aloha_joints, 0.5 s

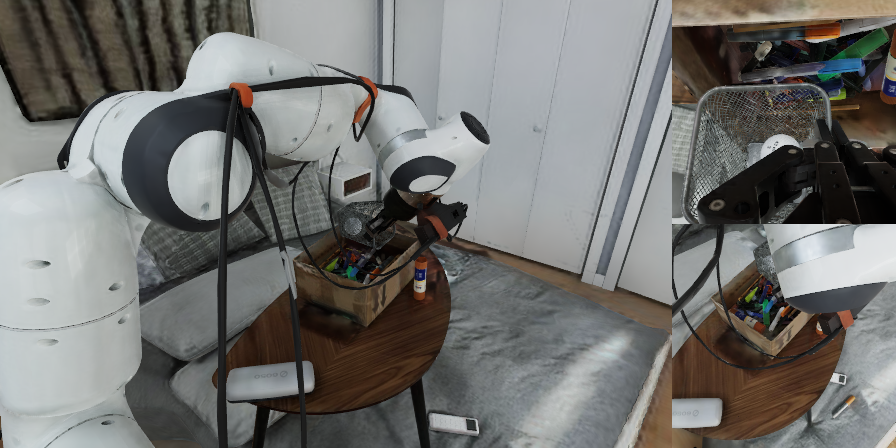R joints -7 11 -3 -103 42 108 -111, 623 43 155, 7 61 -79, -100 9 -2, 5. Camera -38 -365 586, 71 54 -46, 59 -81 -5
[-0.122, 0.187, -0.058, -1.805, 0.733, 1.887, -1.932, 0.06]

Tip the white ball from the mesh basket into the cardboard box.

[-0.243, 0.347, -0.056, -1.765, 0.986, 1.708, -2.141, 0.00]
